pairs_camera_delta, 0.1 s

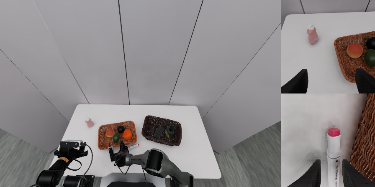R -113 432 915, 2 20 98, -28 -94 20, 28. L -359 294 696, 0 -18 98, 100 2 1, 65. Camera 1000, 1 -66 -75

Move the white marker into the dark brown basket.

R: position x=-6 y=+0 z=+9 rotation rx=+0.0 ry=-1.5 rz=+0.7 grip=+1 | L: position x=+0 y=+0 z=+0 rotation rx=+0.0 ry=-0.1 rz=+0.1 grip=-1
